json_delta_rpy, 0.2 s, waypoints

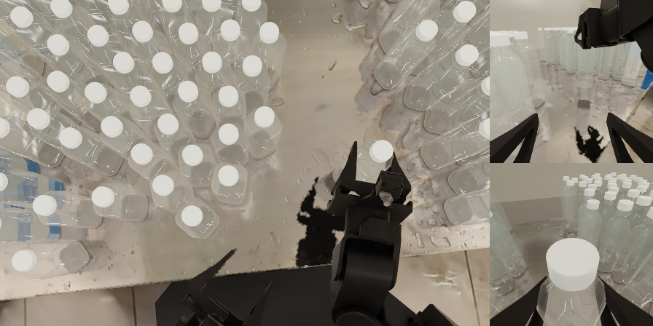R 375 -171 185, 92 -27 -27, -28 -96 0, 48. L 225 22 128, 72 -69 -6, -69 -73 0, 72. Camera 267 23 872, 16 -2 -99, -10 -99 0

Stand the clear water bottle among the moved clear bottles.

{"right": {"position": {"x": -34.6, "y": 34.4, "z": 9.4}, "rotation": {"roll": -0.2, "pitch": -1.0, "yaw": 17.5}, "grip": 0.37}, "left": {"position": {"x": 6.1, "y": -17.0, "z": -6.0}, "rotation": {"roll": 1.0, "pitch": 0.9, "yaw": -2.5}}}
